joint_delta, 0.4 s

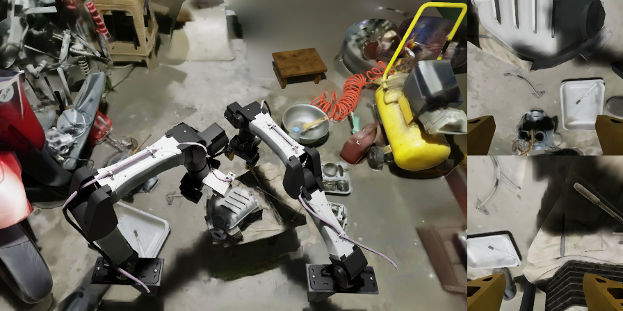R joints 37 151 148 -88 -9 67, 379 -7 104, -10 13 -99, -50 -86 -6, 59. L joints -45 94 85 -75 2 70, 222 103 209, 5 -9 -99, -91 42 -9, 78. Camera -194 12 985, 56 0 -83, 3 -100 2

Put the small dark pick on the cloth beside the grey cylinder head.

R500496500500500500501 L500500500500500500501
